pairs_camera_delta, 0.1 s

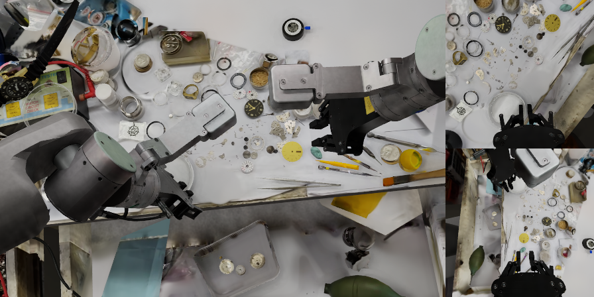R 129 -21 766, -40 27 88, -7 -96 26, 17. L -60 63 860, 32 12 94, 62 72 -31, 9. Camera 844, -15 -27 -95

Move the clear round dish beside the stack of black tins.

R: position x=+0 y=+0 z=+0 rotation rx=+0.0 ry=+0.0 rz=+0.0 grip=-1 | L: position x=-1 y=+0 z=+1 rotation rx=+0.0 ry=-0.5 rz=+0.1 grip=-9
